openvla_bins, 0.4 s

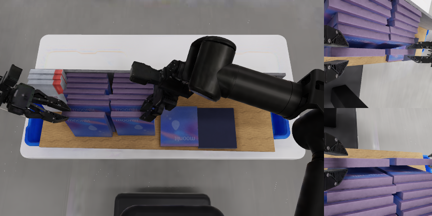R -58 20 780, -50 43 75, 3 -86 51, 25. L -319 20 783, 76 35 54, -2 86 -52, 25. Camera 1002, 0 -30 -95

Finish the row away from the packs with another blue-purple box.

145 113 102 127 128 128 64 102 117 109 127 128 128 62
